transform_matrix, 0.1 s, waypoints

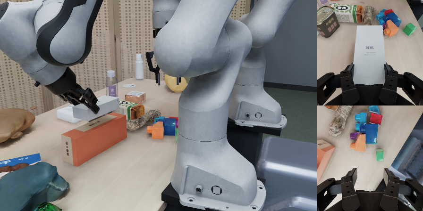R 188 44 207, -8 8 -99, -88 -47 3, 50. L 345 248 155, -6 -63 -77, -100 7 2, 50. Camera -192 812 424, 45 -83 -33, -88 -48 0
right matrix: 0.461 -0.884 -0.077 0.188 -0.881 -0.467 0.082 0.044 -0.108 0.030 -0.994 0.207; gripper: 0.050
left matrix: -0.036 -0.998 -0.060 0.345 -0.774 0.066 -0.630 0.248 0.633 0.024 -0.774 0.155; gripper: 0.050

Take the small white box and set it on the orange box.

right matrix: 0.458 -0.889 -0.025 0.151 -0.886 -0.459 0.069 0.040 -0.073 -0.010 -0.997 0.162
left matrix: -0.048 -0.998 -0.043 0.353 -0.768 0.064 -0.637 0.244 0.639 0.002 -0.770 0.135; gripper: 0.051
